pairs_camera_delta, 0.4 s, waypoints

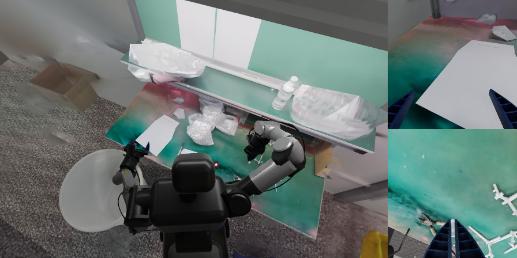R 357 200 1199, -12 72 69, 98 -2 20, 4. L -363 93 1284, 19 -68 71, 98 17 -11, 102. Camera 1233, -2 -48 -88

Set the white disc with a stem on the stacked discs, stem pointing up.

R: position x=+12 y=+12 z=-9 rotation rx=+8.8 ry=-14.9 rz=+0.2 grip=-4
